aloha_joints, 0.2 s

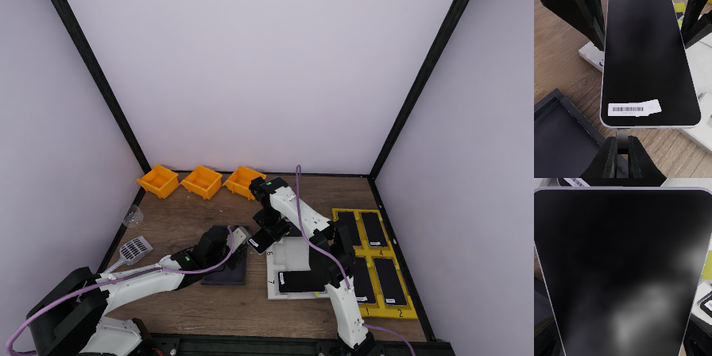R joints 35 126 115 -79 0 80, 353 -63 104, -1 -1 -100, -72 -70 1, 76. L joints -43 84 39 9 2 1, 292 29 112, 57 -58 -59, -72 -70 -1, 7. Camera -83 -48 859, 69 0 -73, 2 -100 1
[-0.758, 1.464, 0.679, 0.164, 0.042, 0.024, 0.07, 0.602, 2.205, 2.014, -1.374, 0.003, 1.391, 0.87]

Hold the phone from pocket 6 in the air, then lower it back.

[-0.748, 1.427, 0.614, 0.219, 0.072, 0.056, 0.03, 0.602, 2.205, 2.014, -1.374, 0.003, 1.391, 0.40]
